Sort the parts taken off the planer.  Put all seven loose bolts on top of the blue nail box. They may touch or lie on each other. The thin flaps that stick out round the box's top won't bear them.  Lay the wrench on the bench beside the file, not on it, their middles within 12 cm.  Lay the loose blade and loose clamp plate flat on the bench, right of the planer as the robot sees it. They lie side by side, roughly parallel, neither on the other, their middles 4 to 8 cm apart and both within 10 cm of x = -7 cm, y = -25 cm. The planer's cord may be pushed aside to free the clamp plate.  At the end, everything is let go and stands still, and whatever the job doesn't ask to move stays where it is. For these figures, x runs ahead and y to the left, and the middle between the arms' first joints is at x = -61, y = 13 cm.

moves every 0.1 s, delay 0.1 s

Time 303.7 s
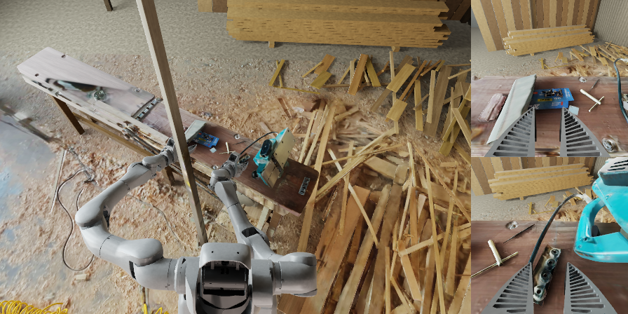C556 R517829464536562570589501454054e514770325 L447806476541552575588500452041e380723343

R505506492
R505505491
R505505490
R504505492
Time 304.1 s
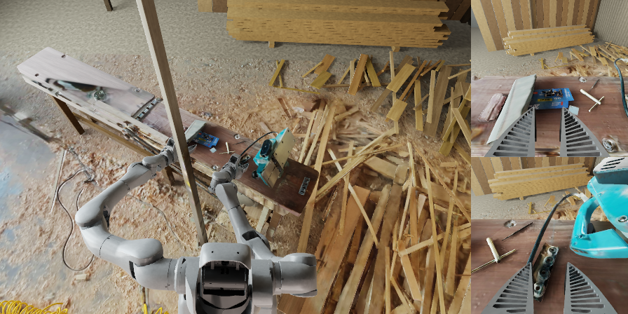C556 R517829462536562570589501454055e514772323 L447806476541552575588500452041e380723343

R504505493
R505505492
R505505491
R504505493
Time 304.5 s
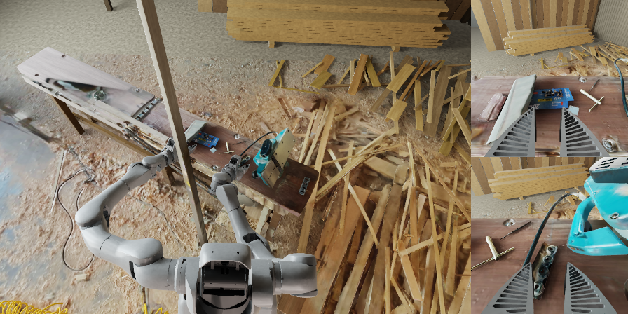C556 R518829460536562570589501454055e514773321 L447806476541552575588500452041e380723343

R503505495
R503505496
R503505496
R503505497
R503505497
R503505497
R503505497
R504502500498501499500
R505499503
